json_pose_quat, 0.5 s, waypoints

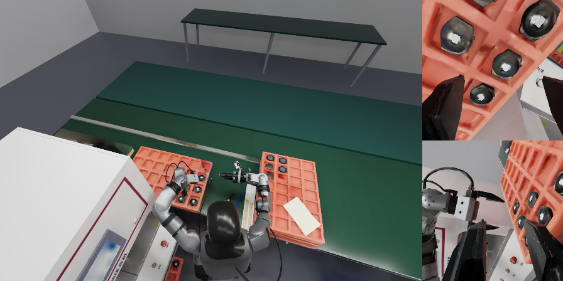R 344 -28 192, 22 97 -10, 23 -15 -96, 33. L 294 192 146, -4 0 -100, -97 -24 4, 69. Camera -128 67 1104, 63 -4 -78, -6 -100 0
{"right": {"position": [0.344, -0.028, 0.192], "rotation": [0.652, -0.740, -0.010, -0.161], "gripper": 0.033}, "left": {"position": [0.294, 0.192, 0.146], "rotation": [0.013, 0.786, -0.618, -0.013], "gripper": 0.069}}

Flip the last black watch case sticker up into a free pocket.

{"right": {"position": [0.345, -0.027, 0.192], "rotation": [0.653, -0.741, -0.008, -0.156], "gripper": 0.034}, "left": {"position": [0.299, 0.191, 0.153], "rotation": [0.003, 0.784, -0.621, -0.002], "gripper": 0.070}}
